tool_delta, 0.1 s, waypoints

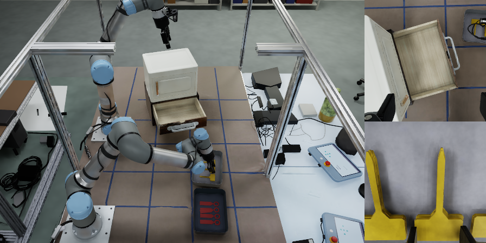R 193 1468 1164, 30 95 -3, 11 0 99, 47. L -71 798 1494, 26 97 0, -1 0 -100, 87. Camera 1490, 0 68 74, 100 0 0

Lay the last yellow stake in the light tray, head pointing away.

R497501483499500500512 L501500500499500500499
